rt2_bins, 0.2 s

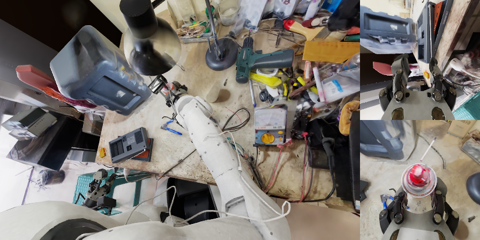R 466 -227 105, 77 38 -51, 45 -90 0, 57. L 220 166 104, 78 -54 -30, -36 -1 -93, 49. Camera 92 -425 723, 34 29 -90, -26 -89 -38

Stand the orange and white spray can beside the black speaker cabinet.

0 136 139 127 128 128 124 221 128 128 128 128 128 128 150
